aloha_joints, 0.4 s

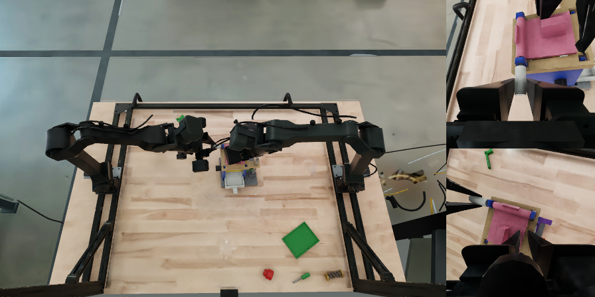R joints -7 105 87 -55 11 62, 82 -58 151, 23 27 -93, 34 -92 -18, 12. L joints 14 89 55 -10 -4 -163, 110 52 149, 24 -68 -69, -96 -7 -26, 14. Camera -302 28 1027, 42 -1 -91, 0 -100 1
[0.243, 1.547, 0.952, -0.182, -0.076, -2.838, 0.17, -0.123, 1.824, 1.519, -0.959, 0.194, 1.091, 0.15]

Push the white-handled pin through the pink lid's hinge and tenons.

[0.244, 1.564, 0.966, -0.176, -0.071, -2.842, 0.00, -0.125, 1.838, 1.530, -0.973, 0.187, 1.090, 0.15]
